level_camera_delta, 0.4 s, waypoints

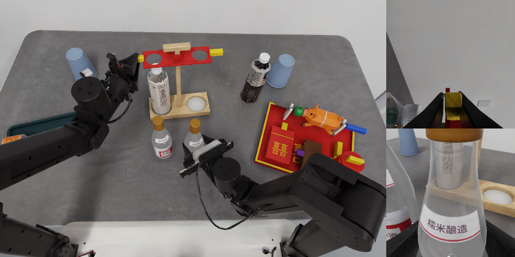R 21 655 297, -51 28 82, 85 1 53, 57. L -134 490 458, 37 0 93, 0 -100 0, 14. Camera 747, 3 89 46, 100 -3 0

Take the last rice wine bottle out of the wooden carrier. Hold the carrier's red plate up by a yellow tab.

R502500498500500499535 L500500500500500500486
